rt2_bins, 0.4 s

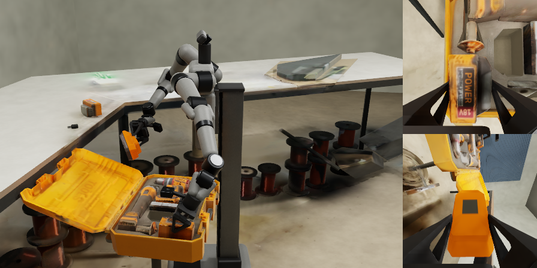R 357 96 983, 17 92 -35, 18 32 93, 70. L 141 715 905, 48 -10 -87, -18 -98 1, 76. Base. Camera 80 2059 1728, -2 -94 -34, -100 2 0

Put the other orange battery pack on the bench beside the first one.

0 128 128 128 128 128 128 171 129 128 131 128 130 128 155 128 128 128
